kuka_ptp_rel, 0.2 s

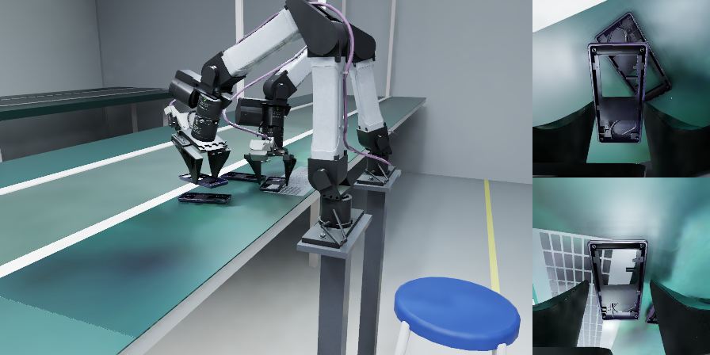R joints 42 105 66 -44 -12 -58, 241 -7 20, -5 24 -97, 98 19 -1, 73. L joints -3 92 62 -38 7 16, 331 202 75, 37 -15 -92, -35 -94 1, 54. Camera -227 1099 348, 39 -88 -26, -91 -40 0

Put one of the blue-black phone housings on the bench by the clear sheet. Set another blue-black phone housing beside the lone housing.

R: PTP_REL {A1 0.12, A2 0.03, A3 0.21, A4 -0.06, A5 0.04, A6 0.04}
R: GRIP(68.1)
L: GRIP(13.5)
